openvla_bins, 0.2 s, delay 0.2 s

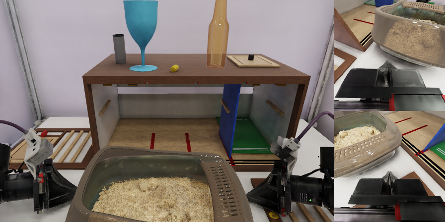R 201 203 550, -86 2 52, 48 -33 81, 0. L -216 196 552, 90 0 43, 40 36 -84, 0. Camera 425, 0 -92 -40

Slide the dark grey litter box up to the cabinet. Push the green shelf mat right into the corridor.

127 130 129 127 128 128 0 128 128 128 128 128 128 0
